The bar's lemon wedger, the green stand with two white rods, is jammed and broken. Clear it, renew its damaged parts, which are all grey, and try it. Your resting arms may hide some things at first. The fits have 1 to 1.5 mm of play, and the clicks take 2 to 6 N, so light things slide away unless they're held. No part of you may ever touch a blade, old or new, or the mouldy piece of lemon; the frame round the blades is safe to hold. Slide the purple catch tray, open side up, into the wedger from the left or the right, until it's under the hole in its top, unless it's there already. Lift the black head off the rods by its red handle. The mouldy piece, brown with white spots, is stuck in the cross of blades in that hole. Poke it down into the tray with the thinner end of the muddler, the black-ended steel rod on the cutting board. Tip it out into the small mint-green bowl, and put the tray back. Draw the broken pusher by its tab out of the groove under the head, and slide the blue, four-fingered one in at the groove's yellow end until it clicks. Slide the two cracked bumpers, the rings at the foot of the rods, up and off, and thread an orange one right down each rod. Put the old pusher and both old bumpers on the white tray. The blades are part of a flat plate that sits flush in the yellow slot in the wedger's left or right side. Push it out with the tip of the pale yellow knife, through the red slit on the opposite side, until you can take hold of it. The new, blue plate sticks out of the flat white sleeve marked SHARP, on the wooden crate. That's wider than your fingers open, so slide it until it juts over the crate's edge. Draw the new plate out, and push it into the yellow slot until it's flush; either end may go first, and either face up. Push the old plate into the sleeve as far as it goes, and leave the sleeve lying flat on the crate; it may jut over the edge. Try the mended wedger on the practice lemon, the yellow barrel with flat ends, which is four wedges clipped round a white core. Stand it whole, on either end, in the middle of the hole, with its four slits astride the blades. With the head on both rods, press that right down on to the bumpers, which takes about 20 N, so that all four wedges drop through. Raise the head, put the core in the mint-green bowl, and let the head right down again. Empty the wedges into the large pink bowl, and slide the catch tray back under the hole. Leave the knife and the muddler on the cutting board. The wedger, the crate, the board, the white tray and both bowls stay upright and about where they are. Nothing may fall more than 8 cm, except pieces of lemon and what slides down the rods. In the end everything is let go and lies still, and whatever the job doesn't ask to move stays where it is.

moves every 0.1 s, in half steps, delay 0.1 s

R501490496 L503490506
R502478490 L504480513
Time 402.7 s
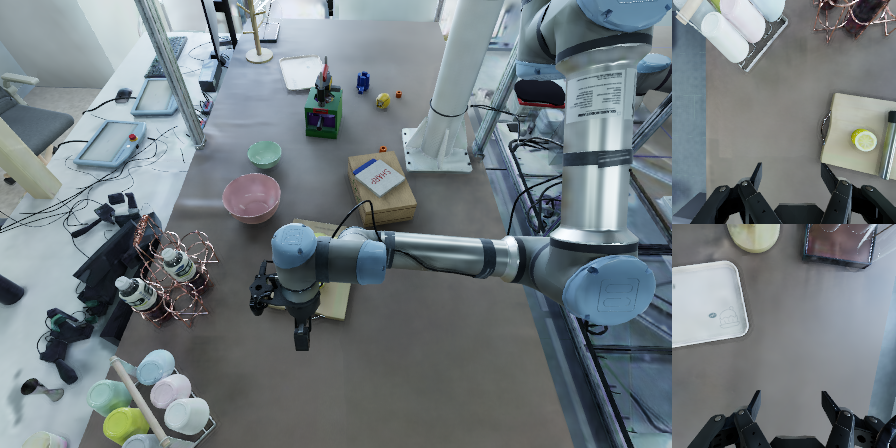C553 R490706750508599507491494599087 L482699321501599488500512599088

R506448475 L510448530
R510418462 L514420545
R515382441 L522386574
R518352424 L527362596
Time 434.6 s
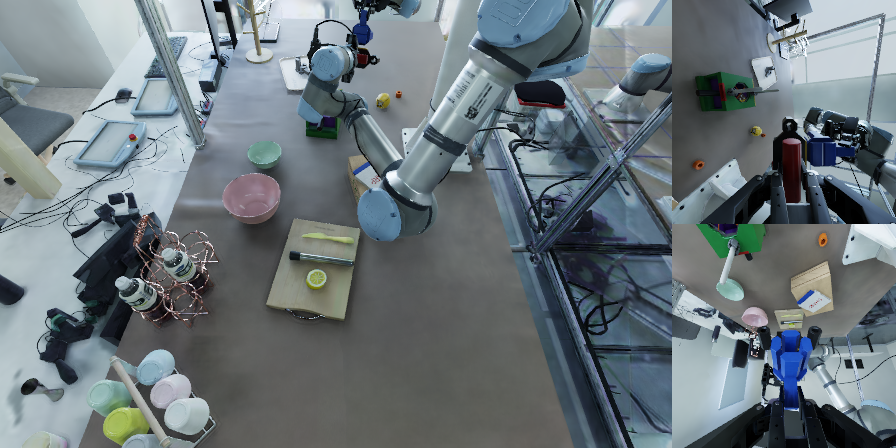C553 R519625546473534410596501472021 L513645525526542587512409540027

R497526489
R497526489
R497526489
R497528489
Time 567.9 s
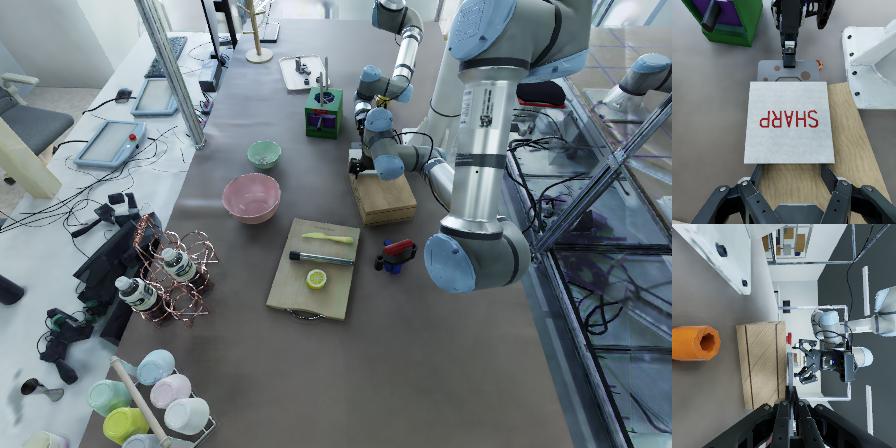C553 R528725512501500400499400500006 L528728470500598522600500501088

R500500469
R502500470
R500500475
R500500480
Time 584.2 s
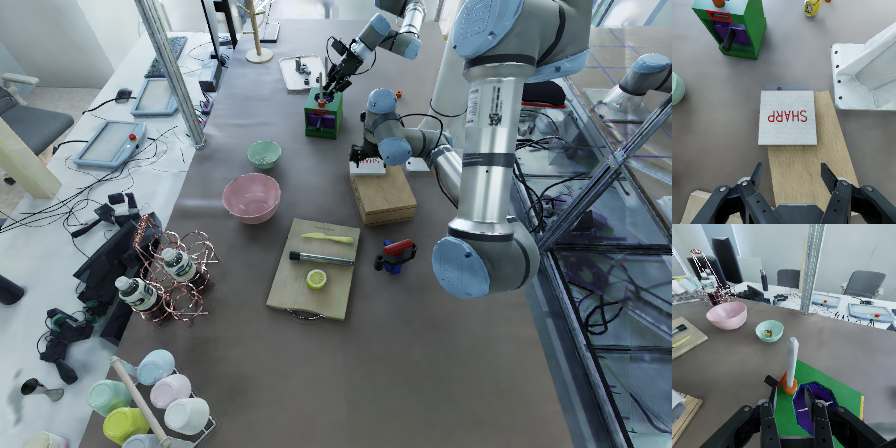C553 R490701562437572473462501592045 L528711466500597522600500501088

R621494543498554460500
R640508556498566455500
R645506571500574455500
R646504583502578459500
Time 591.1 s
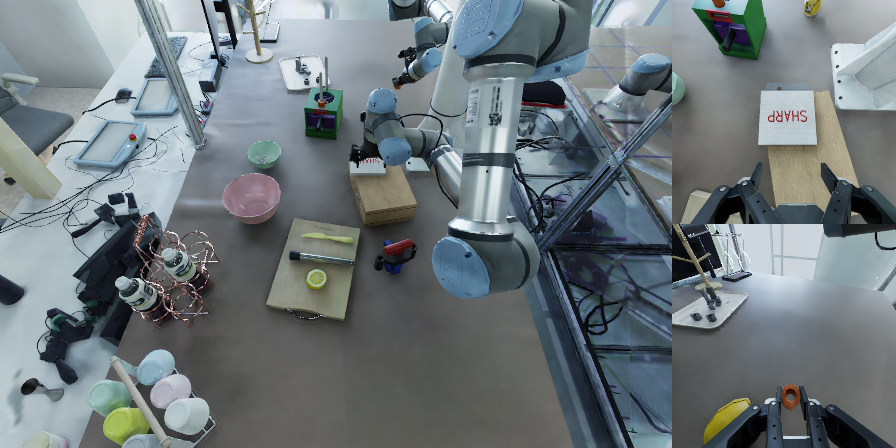C553 R569728624475574563592497540029 L528711466500597522600500501088

R388338411483466480490
R382328423483464483490
R382320434482462484490
R383316452483458489490
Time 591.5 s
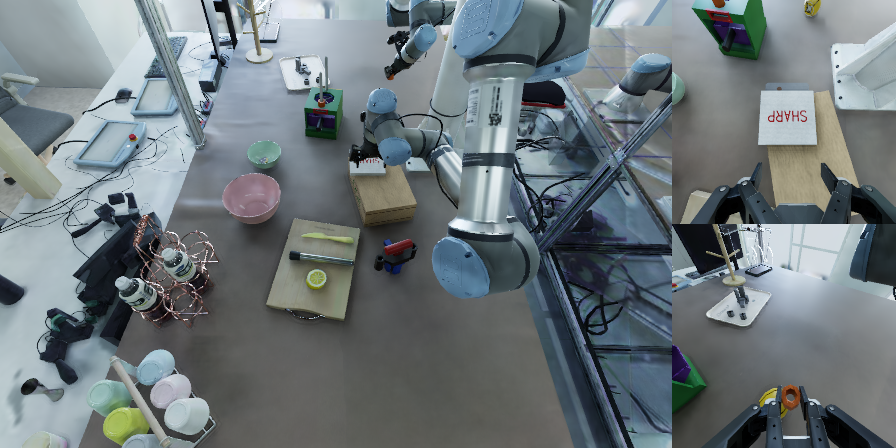C553 R556709613474580554585493552029 L528711466500597522600500501088

R386312466483456491490
R381314476484448496490
R376318479486442500490
R360338466489432506490
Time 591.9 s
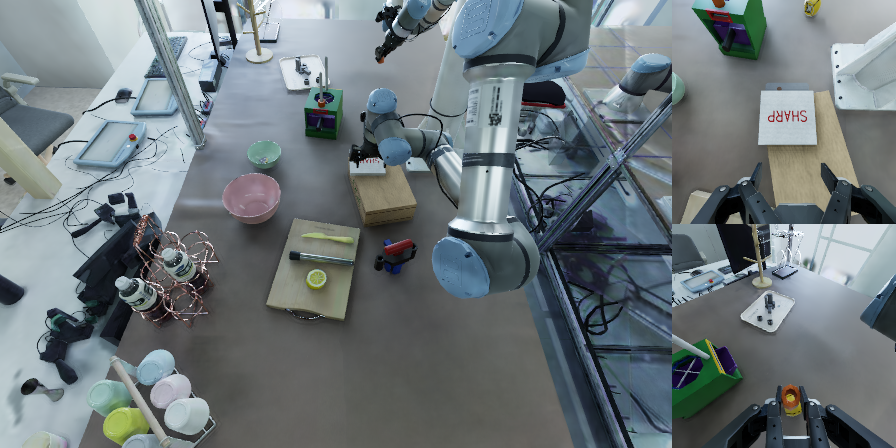C553 R542687607468585542574494567029 L528711466500597522600500501088

R346356452490426510490
R338394432491422514490
R332424415493420518490
R331450414497422523490
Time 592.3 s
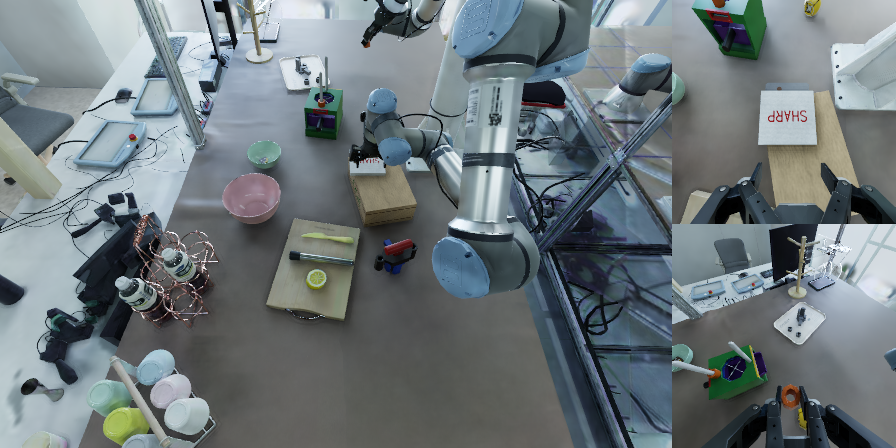C553 R524670602456586527551500586029 L528711466500597522600500501088

R330470418501426527490
R338480435507432530490
R343486449510438533490
R365490468511448531490
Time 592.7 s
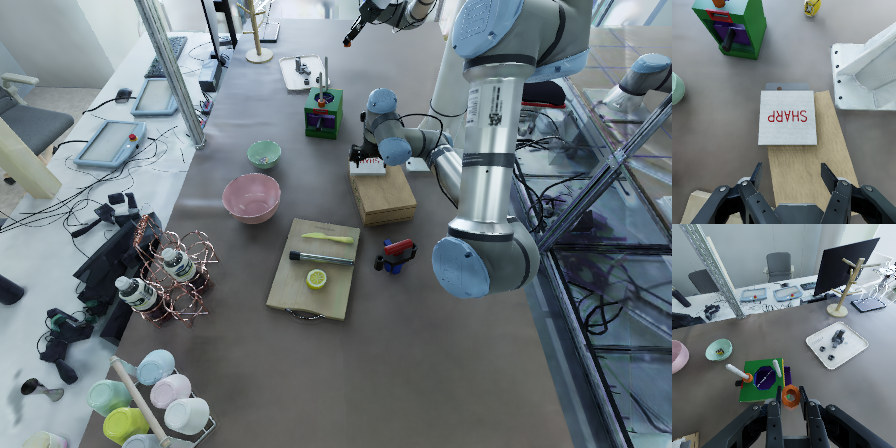C553 R505665591442581510522504597029 L528711466500597522600500501088

R386492481511456528490
R417508492510468521490
R442522498507478516490
R465536501506488509490
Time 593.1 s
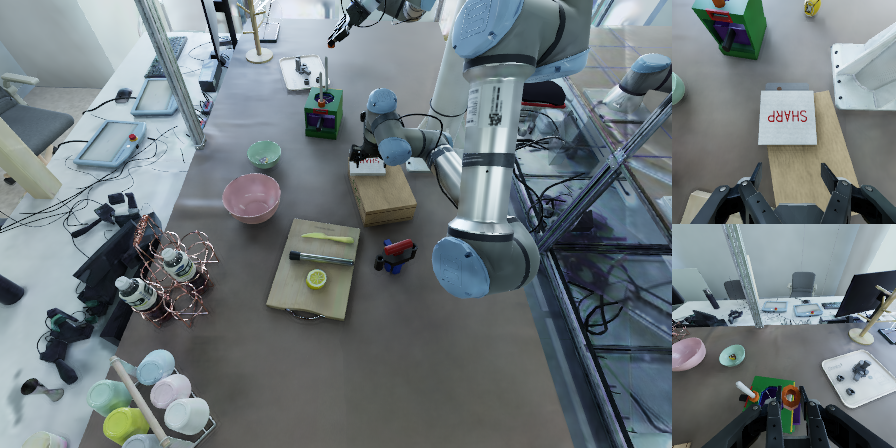C553 R490665588432573500502502600029 L528711466500597522600500501088

R479546501503494506490
R489546503
R494544503
R499540501
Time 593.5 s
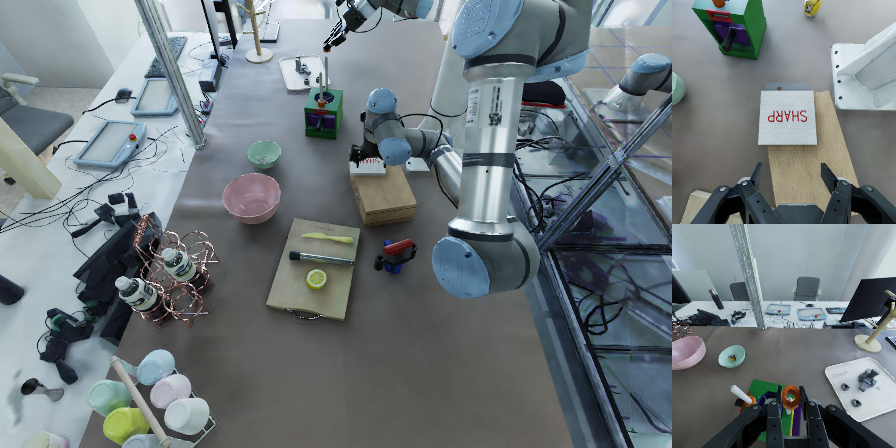C553 R487669588429571499499500600029 L528711466500597522600500501088

R499538501
R499538501
R499538501
R499558501
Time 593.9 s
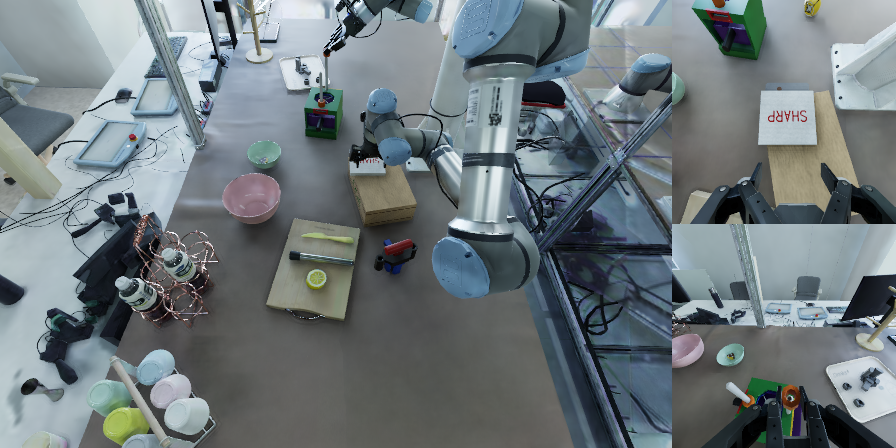C553 R487673588429571499498500600029 L528711466500597522600500501088

R499578501
R499608501
R501632501
R501642501
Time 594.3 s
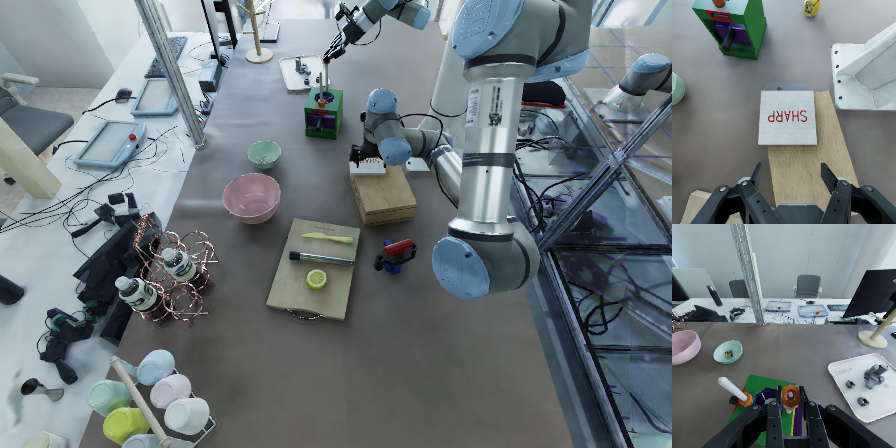C553 R487682588429571499498500600029 L528711466500597522600500501088

R500646503
R500630503
R500612503
R500586503
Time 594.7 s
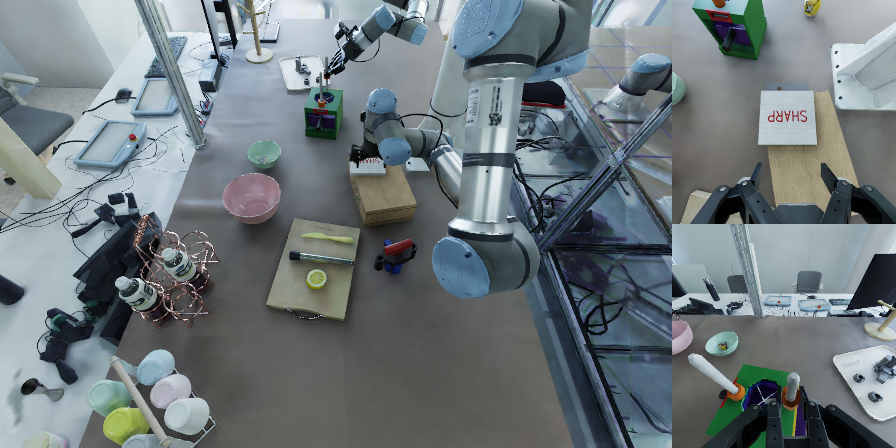C553 R487698588429571499498500600029 L528711466500597522600500501088

R500566503
R500544503
R500528503
R500516503
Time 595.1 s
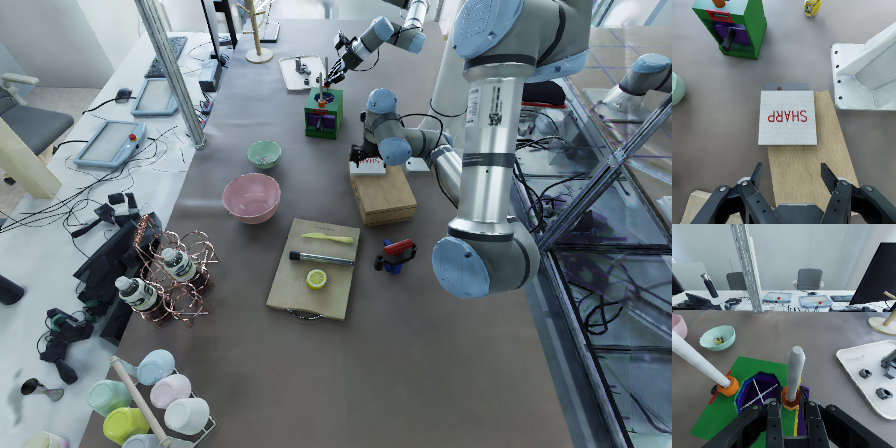C553 R487707588429571499498500600029 L528711466500597522600500501088

R500510503
R500504503
hold
hold
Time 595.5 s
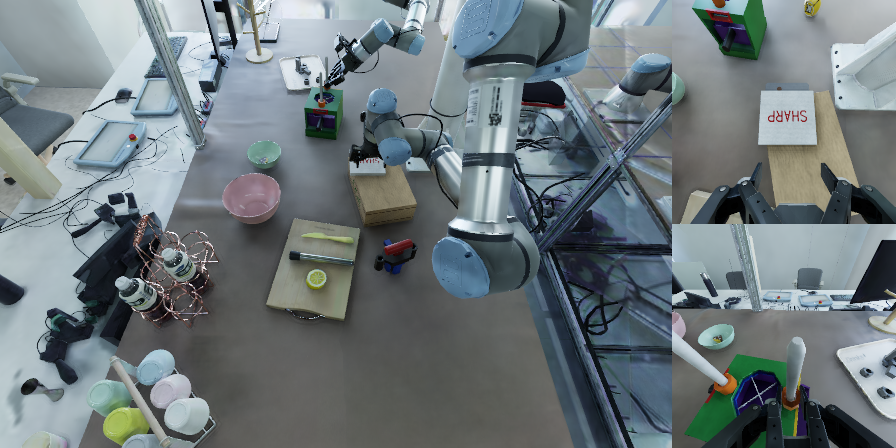C553 R487708588429571499498500600029 L528711466500597522600500501088

R501498501500500500516
R501498501500500500516
R501498501500500500516
R501498499500500500516
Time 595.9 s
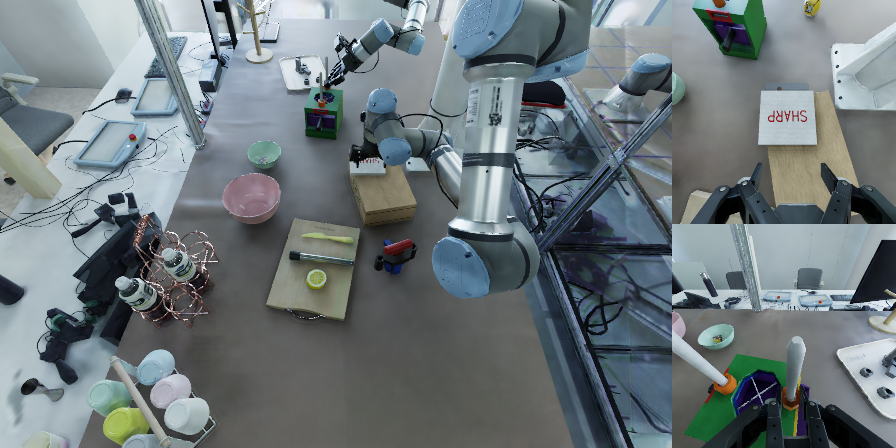C553 R487708588429571499498500600029 L528711466500597522600500501088

R501498499500500500516
hold
hold
hold
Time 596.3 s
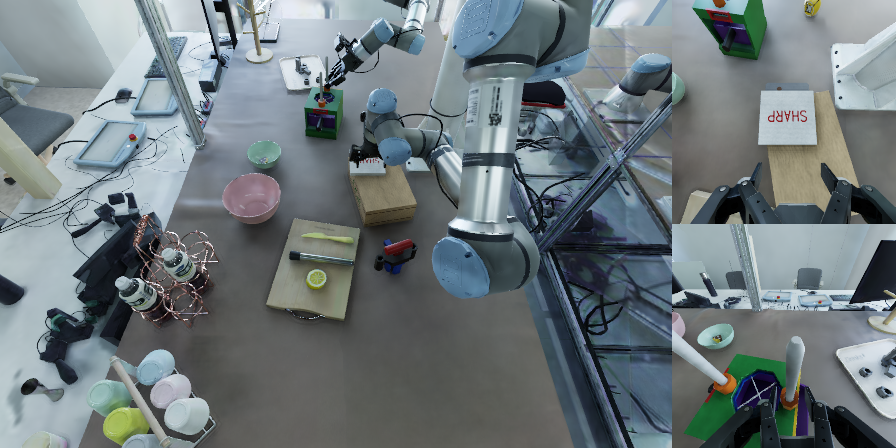C553 R487708588429571499498500600045 L528711466500597522600500501088

R507490499
R514480500
R534458500501498499500
R549440502504498499500
R559442501513494493540
R564450499521490487540
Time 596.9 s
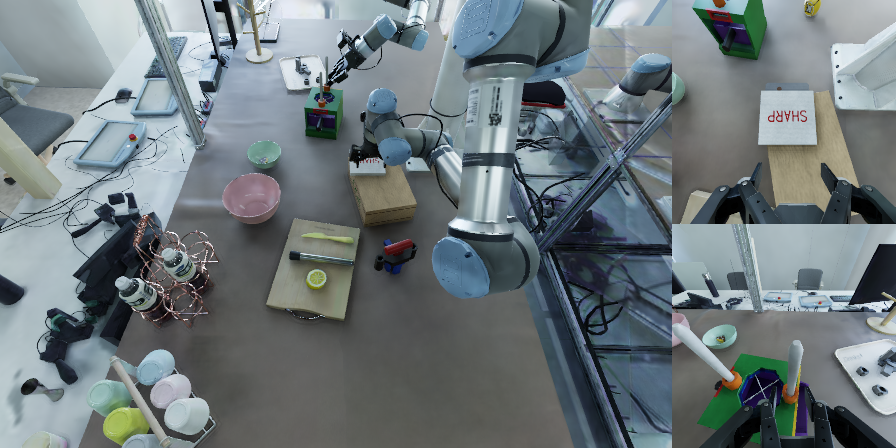C553 R490704588429571499498500600045 L528711466500597522600500501088

R564476496537482475540
R565498495553474465540
R571510498563466452535
R578514505570462445519
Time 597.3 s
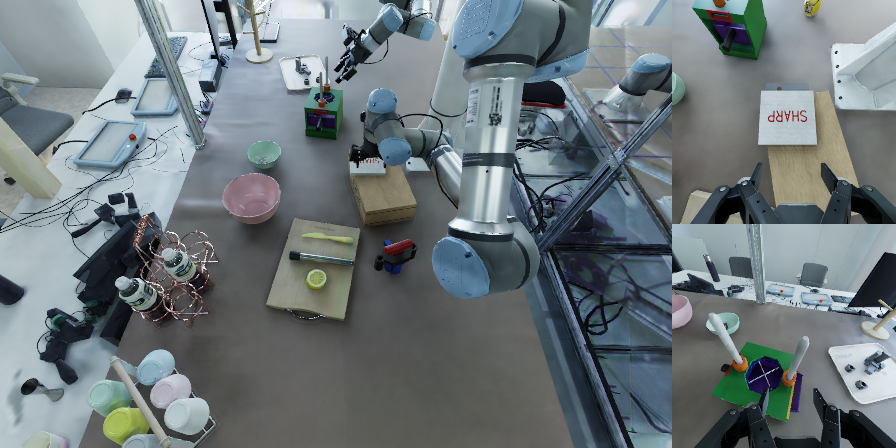C553 R498700587436577504491487599075 L528711466500597522600500501088

R590510515570458434500
R600502525569458427500
R613510529567456417500
R620518534566456410500
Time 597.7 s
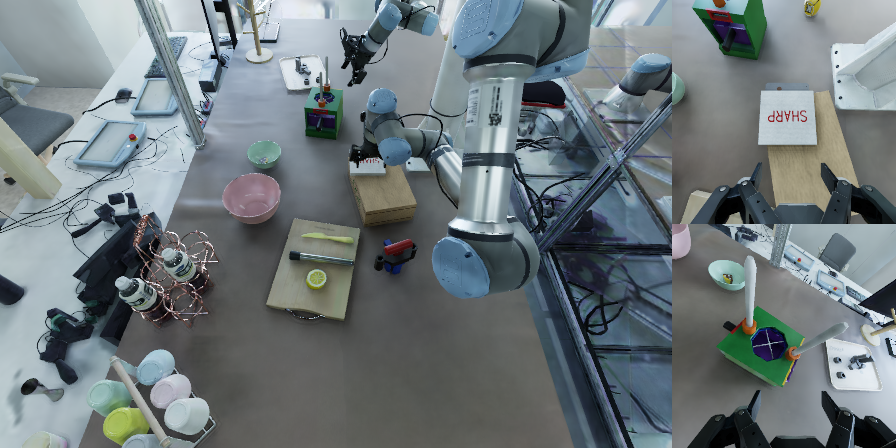C553 R508702588455587519468464588087 L528711466500597522600500501088

R626544534564456403500
R626566534565458400500
R621588529556462400500
R617604525550466400500
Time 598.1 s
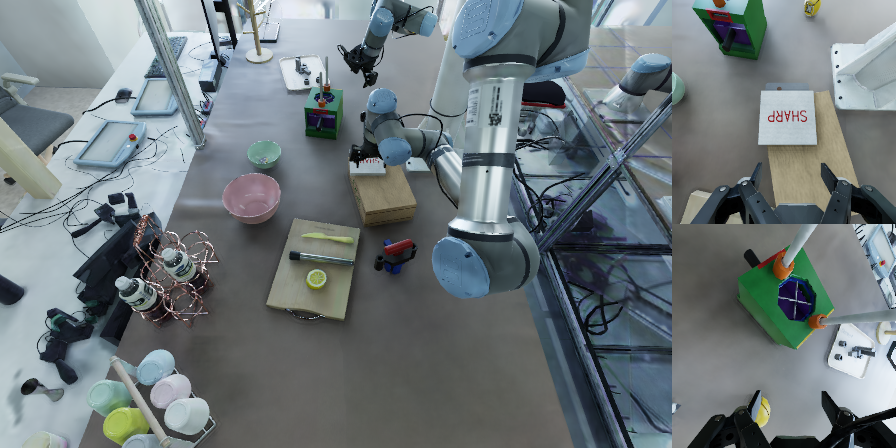C553 R523707592485591539438460568087 L528711466500597522600500501088

R610604521540472404500
R602602518533478408500
R589586514525486420500
R579572509518490429500
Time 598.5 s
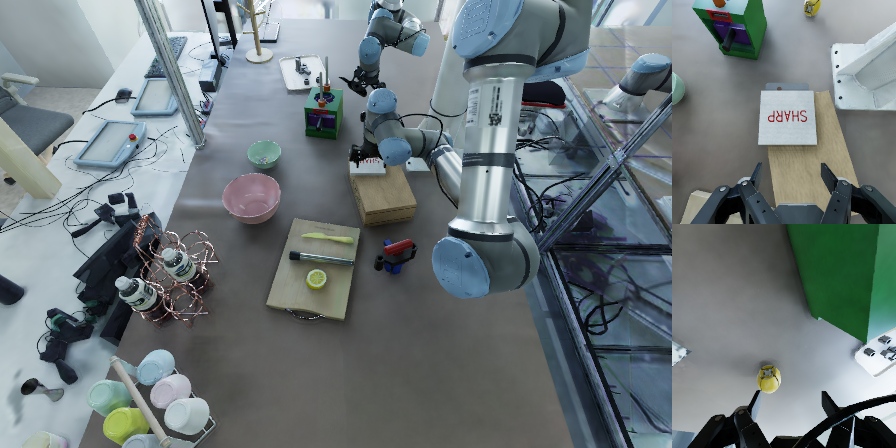C553 R537719595514582556418478553087 L528711466500597522600500501088

R559552506512496446500
R545538503509498460500
R527524502506500475500
R516514502503500486500
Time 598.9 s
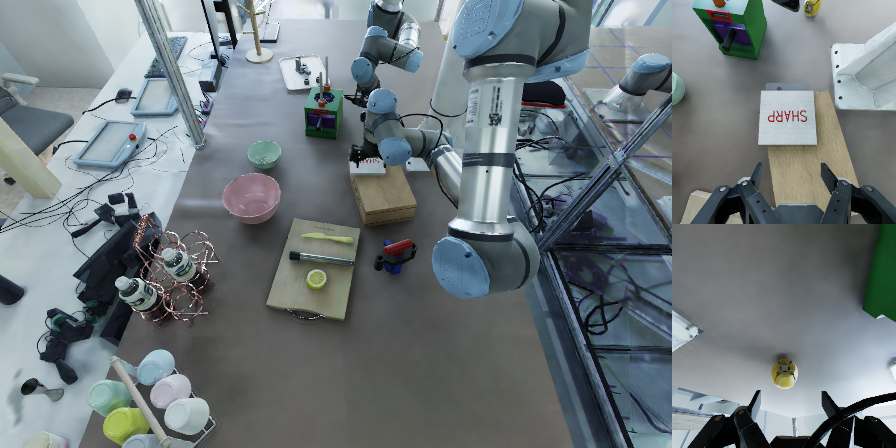C553 R545726596531573561413496549087 L528711466500597522600500501088

R507508501501500493500
R501504501
hold
hold
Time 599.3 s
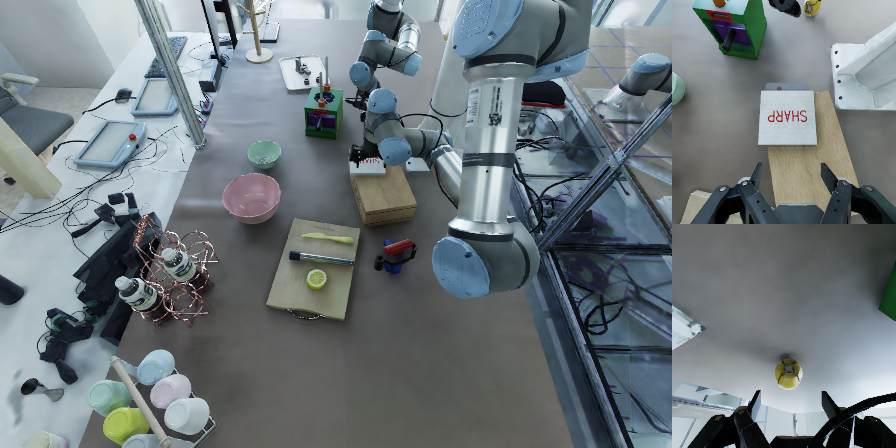C553 R546727596534571562413499549087 L528711466500597522600500501088

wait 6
R506508506
R510516513500502500500
R520534528
R528550543500506500500
R531554546
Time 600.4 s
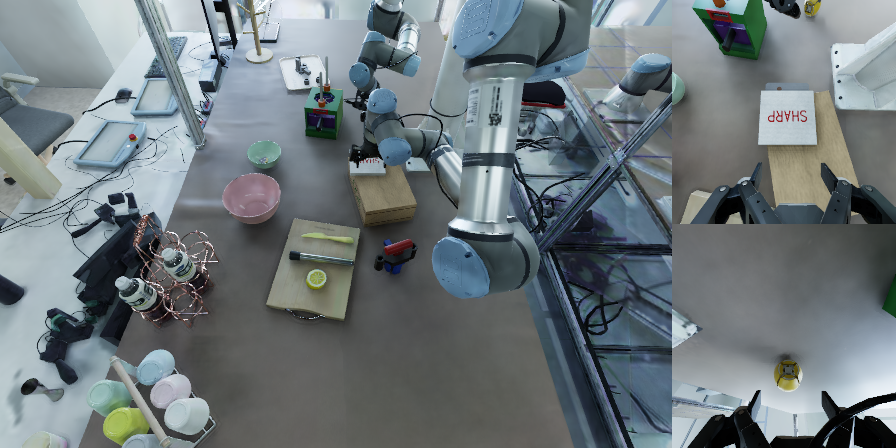C553 R547729597535571562413499550087 L528711466500597522600500501088

R529552544
R528546540
R525542537
R525540534
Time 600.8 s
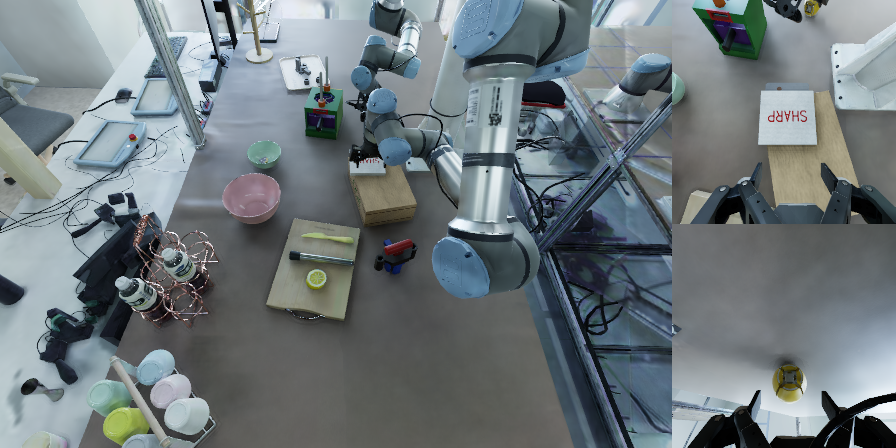C553 R550736602536571561414499551087 L528711466500597522600500501088

R524538533
R521534530
R517530526
R513520518
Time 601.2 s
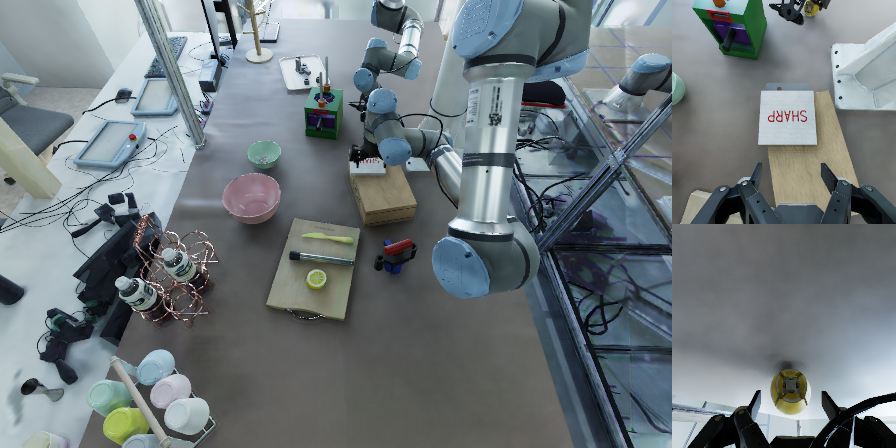C553 R552740606536571561414500552087 L528711466500597522600500501088

R510514513
R507508507501500499460
R504504504501500499460
R504502501501500499460
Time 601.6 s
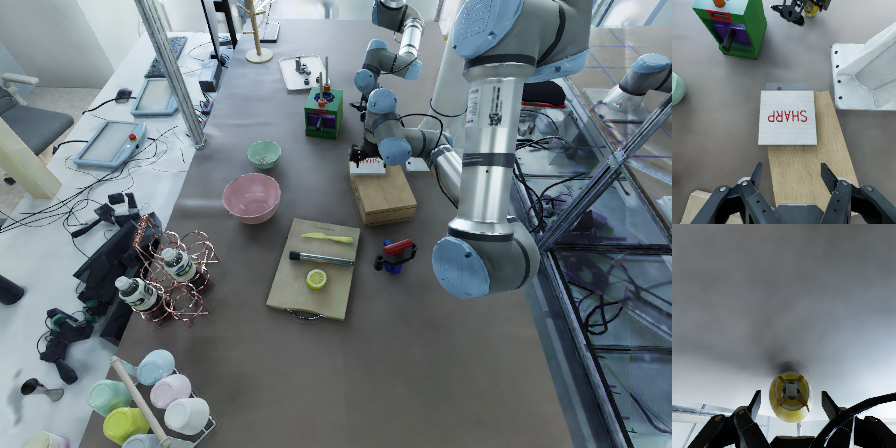C553 R553742608536571561414500552087 L528711466500597522600500501088

R504502501
R503500500500500500460
R503500500500500500460
R503500500500500500460
